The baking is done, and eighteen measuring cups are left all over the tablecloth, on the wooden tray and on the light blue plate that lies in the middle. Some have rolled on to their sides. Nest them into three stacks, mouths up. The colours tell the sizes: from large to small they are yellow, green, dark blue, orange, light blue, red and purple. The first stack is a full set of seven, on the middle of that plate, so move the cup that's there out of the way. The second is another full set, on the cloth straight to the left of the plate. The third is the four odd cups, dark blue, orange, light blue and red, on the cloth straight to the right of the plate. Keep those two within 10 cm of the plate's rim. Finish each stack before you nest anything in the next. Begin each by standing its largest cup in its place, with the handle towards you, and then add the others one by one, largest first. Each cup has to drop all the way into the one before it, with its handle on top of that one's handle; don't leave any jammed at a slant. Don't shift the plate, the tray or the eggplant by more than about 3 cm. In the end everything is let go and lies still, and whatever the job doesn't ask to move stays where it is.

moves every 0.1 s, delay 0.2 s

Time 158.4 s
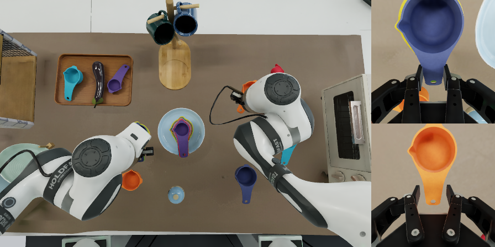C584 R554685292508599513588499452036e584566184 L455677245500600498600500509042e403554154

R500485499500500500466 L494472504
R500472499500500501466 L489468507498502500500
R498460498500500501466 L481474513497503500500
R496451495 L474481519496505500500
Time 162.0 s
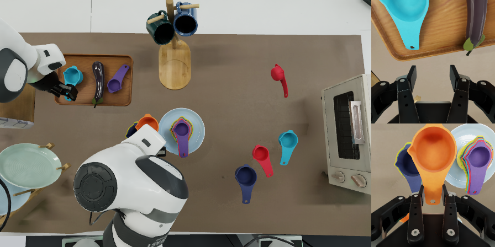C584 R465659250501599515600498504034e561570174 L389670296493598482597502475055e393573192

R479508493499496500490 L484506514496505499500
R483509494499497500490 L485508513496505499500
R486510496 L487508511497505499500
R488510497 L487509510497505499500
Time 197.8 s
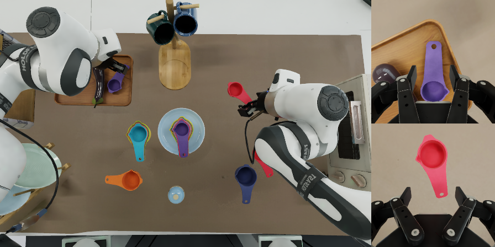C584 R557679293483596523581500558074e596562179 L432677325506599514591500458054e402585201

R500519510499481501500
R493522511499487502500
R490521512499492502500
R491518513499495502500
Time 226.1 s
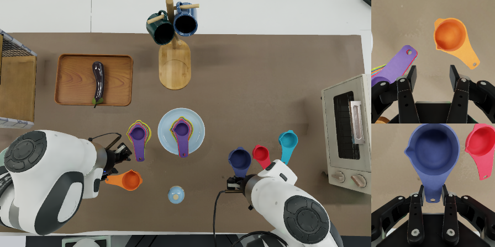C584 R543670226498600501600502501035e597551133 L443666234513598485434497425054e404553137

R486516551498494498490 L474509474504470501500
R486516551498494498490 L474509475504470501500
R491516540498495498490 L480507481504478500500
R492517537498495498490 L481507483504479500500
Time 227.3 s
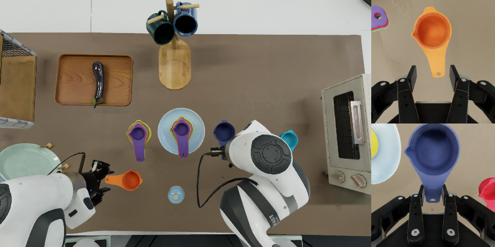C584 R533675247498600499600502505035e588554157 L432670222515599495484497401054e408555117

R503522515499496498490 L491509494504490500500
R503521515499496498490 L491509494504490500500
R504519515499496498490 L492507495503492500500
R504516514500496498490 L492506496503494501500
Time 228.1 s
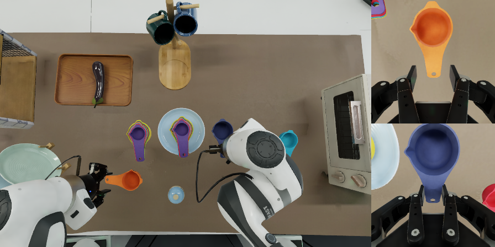C584 R533679249498600500600502506035e586555161 L431673220516599496495497400054e408556114

R503512509499497498490 L493503497503498501500
R502509507 L495501497
R500505504 L497500499
hold
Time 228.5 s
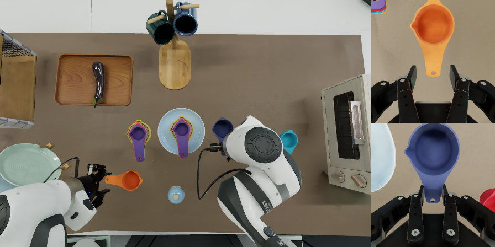C584 R534682251500600499600500508035e586556163 L429674220515599499498499400054e409557113

R500500498
R500500496 L502501501
R500500496 L502501501
R500500496 L502501501
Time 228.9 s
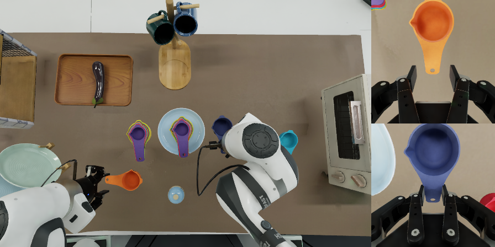C584 R534682253500600499600500509035e585556165 L428673219514599501498501400054e410558110

R500500496 L502501501
R500500496 L502501501
R501500496 L502501501
R501500497 L502501501
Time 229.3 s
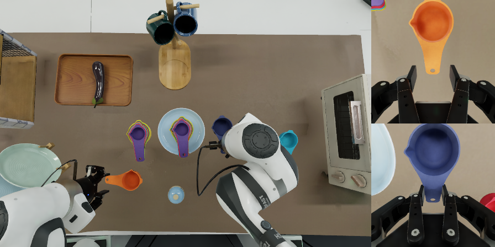C584 R533682253500600499600500509035e585556165 L428673219515599501497501400054e410558110

R501500497 L502501501
R501500497 L502501501
R501500497 L502500501
R501500497 L502500502
R501500497 L502499502
R501500497 L501498502
R501500497 L501498502
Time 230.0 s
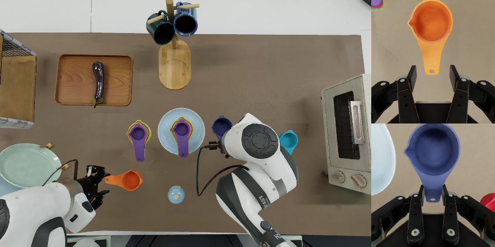C584 R533682253500600499600500509035e585556165 L429674219515599500497500400054e410558111

R501499498 L500498501
L500499501
hold
hold
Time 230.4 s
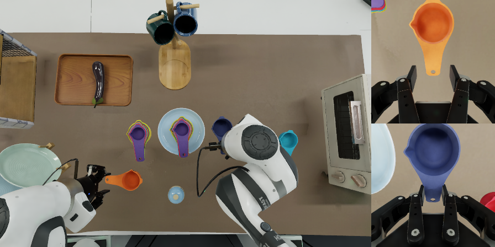C584 R534683252500600499600500510035e585556165 L429673220515599500497501400054e410557111

hold
hold
R500499501500501500520 L501510499
R500498501500501500520 L503521499
R500485501500501500520 L504525499
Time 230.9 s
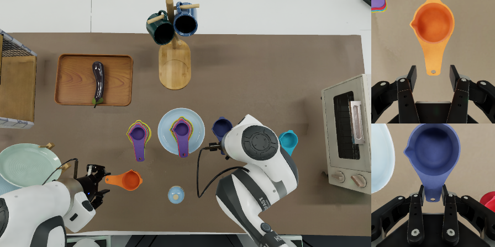C584 R534683251500600499600500510035e585556164 L429674220515599500498501400054e410557113

R500472501501501500513 L505528497
R511466499503502501500 L504524496
R522464497505503501500 L503519495
R534473493507504501500 L502514495
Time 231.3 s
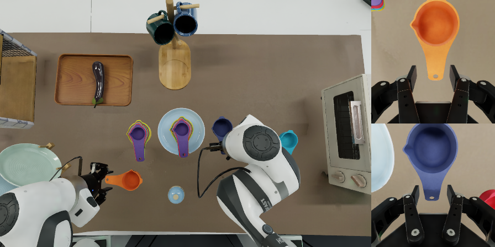C584 R534680251501600499600500509054e586556163 L430679221516599500498500400054e409556117

R542482488507504501500 L502511495
R546491487508504501500 L501509494
R548495488510503501500 L501508494
R548497490510503500500 L500506494
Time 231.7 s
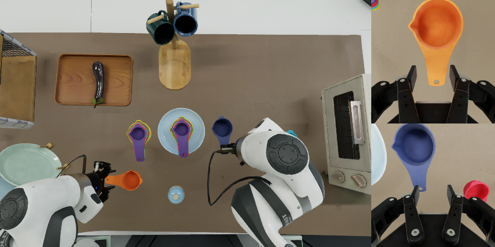C584 R545673249500600504600500503054e591552152 L430682221516599499498499400054e409555121

R549498490511502500500 L500505494
R548497491511502499500 L500505494
R548497492511502499500 L500505494
R548497492510502499500 L500504494
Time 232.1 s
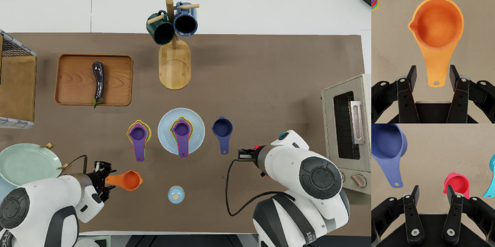C584 R557674246500599511600500498054e596551143 L430683221516599499498499400054e408554122

R548496492510502499500 L500502496
R548496492511502499500 L500499498
R548496493511502499500 L499498499
R535495495509500499500 L499497500
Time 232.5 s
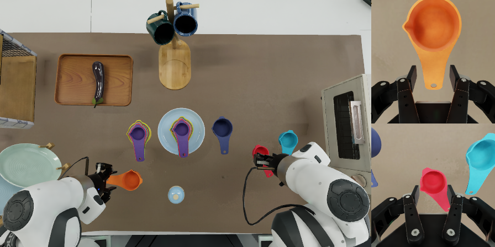C584 R570675242501598518600500494054e599550135 L431684220515599499497500400054e408555122

R532495496508500498500 L499497500
R529495498508499498500 L499497500e506503494
R530496500507499498500 L499497500e506503494
R524496501506499498500 L498498499
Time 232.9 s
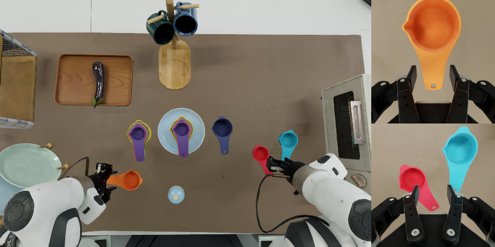C584 R581676239502597525599501490054e601551127 L431684220515599500497500400054e409555121

R521497502506499498500 L496499499
R518497503506498498500 L496500499
R517498503506498498500 L497500499
R517498503505499498500
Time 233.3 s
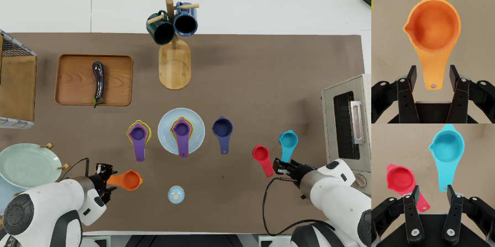C584 R587677238502596528599501488054e601551124 L431684220515599501497502400054e409555120

R516497504505499498500
R515496504505499498500 L502500500
R515496505505498498500 L503499501
R514496505504498498500 L502499501
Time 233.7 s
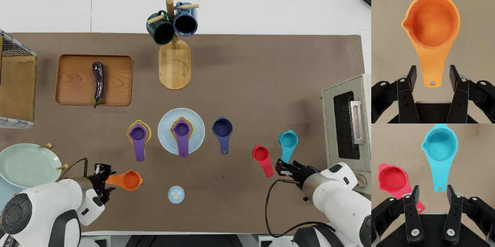C584 R590679237503595530599501487054e601551124 L430684219515599500497501400054e410555119

R511495505504498498500 L502499501
R509493506503498498500 L502499502
R507493506503498497500 L502499502
R507492507503497497500 L502499502
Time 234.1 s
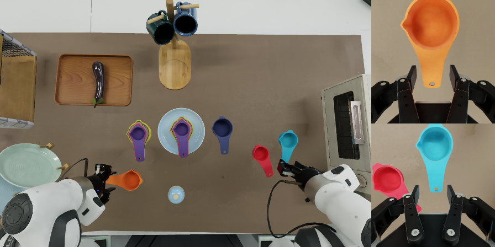C584 R592680236503595532599502486054e601551124 L430684219515599500497501400054e410555119

R507492507503498498500 L502499501
R505493506503498498500
R503495504
R501497502
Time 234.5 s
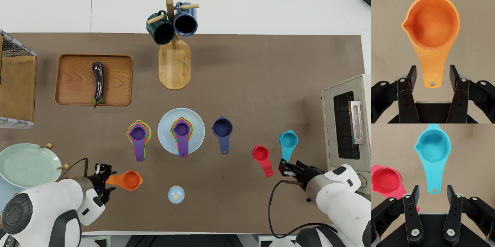C584 R593679237504594534599501487054e600552124 L430684219515599500497501400054e410555119

hold
hold
hold
hold
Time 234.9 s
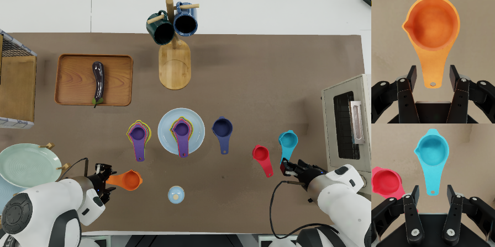C584 R593678238505594535599500488054e600552123 L431684220515599500497501400054e410555119

L500500500500500500460
L500500500500500500460
L500500500500500500460
L500499500500500500465
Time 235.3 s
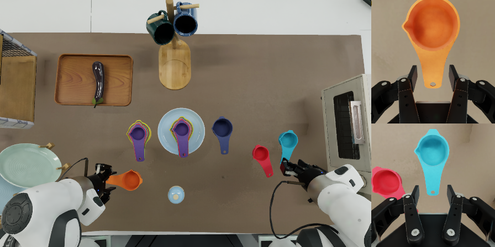C584 R593678238505594535599500488054e600552123 L431684219515599500497501400044e410555119

L500486500500500500467
L500474500500500500467
L501461502500499500467
L501453503
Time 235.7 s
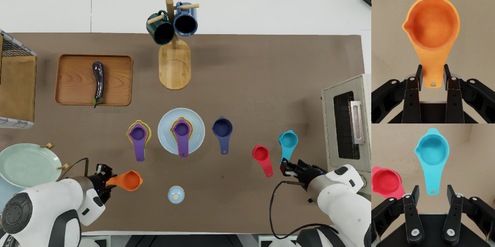C584 R593678238505594535599500488054e600552123 L432682219516599499497499400034e410556118

L508455505501493502490
L515459507501488504490
L523469509501483505490
L528476511501480505490
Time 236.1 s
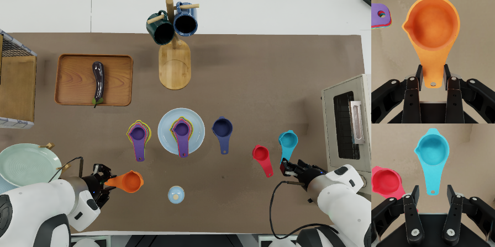C584 R593678238505594535599500488054e600552123 L436669221519598500501500400034e411558112

L532483513500479505490
L534486514500478504490
L535489516500478503490
L538491518499478502490
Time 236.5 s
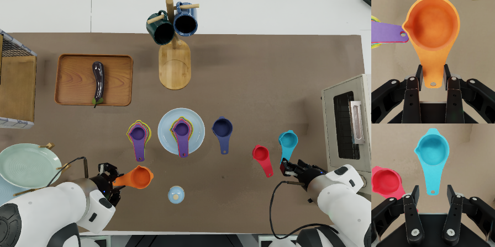C584 R593678238505594535599500488054e600552123 L447662223516599504521501402034e414559109

L540493519499478501490
L542495521499477500490
L544497522499477500490
L544498523500478500490e504491536
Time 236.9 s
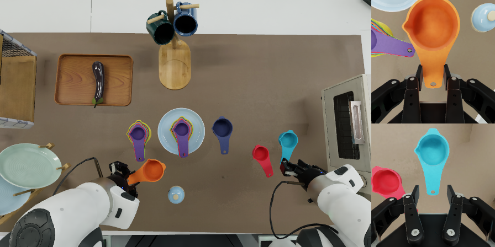C584 R593678238505594535599500488054e600552123 L459659226513599507541501409034e418560111

L544498524500478500490e503491539
L544498524500478500490
L544499525500478500490
L544499526500479500490
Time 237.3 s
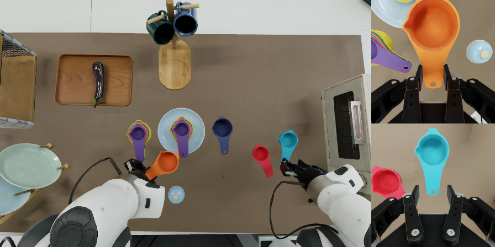C584 R593678238505594535599500488054e600552123 L473658230511599510561501421034e422559117

L544498526500479500490
L544497526500479500490
L545496525500479500490
L545496525501478500490
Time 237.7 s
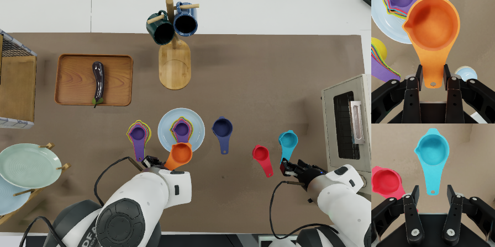C584 R593678238505594535599500488054e600552123 L485659234509599511575501434034e426559125

L544495524501478500490
L542495523501478501490e532518520
L540496523502478502490
L539498525503478503490
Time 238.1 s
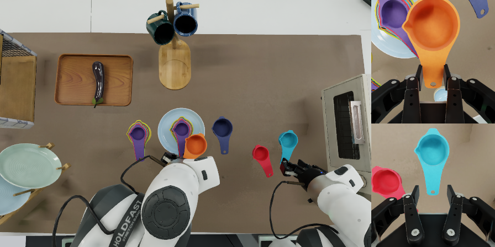C584 R593678238505594535599500488054e600552123 L501659239509599511588497453034e433562134

L540502525503477504490
L542505526503477505490
L543509527504477505490
L544511529504477505490
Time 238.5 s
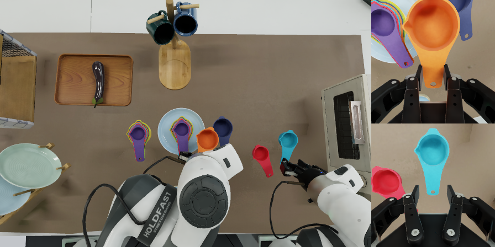C584 R593678238505594535599500488054e600552123 L513659242507599510596496473034e442569139

L531508525504483504490
L528509524504484503490
L525508522504485502490
L525506520503485501490
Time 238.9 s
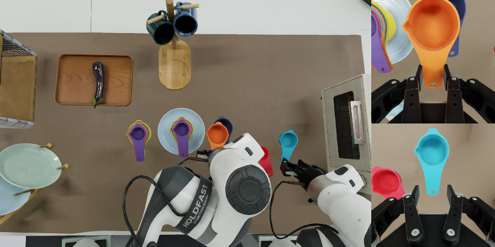C584 R594678238505594535599500488054e600552123 L524663246501599511600500490034e453579142

L519502517503489501490
L515504516503492501490
L511505515503494501490
L509506513503495501490
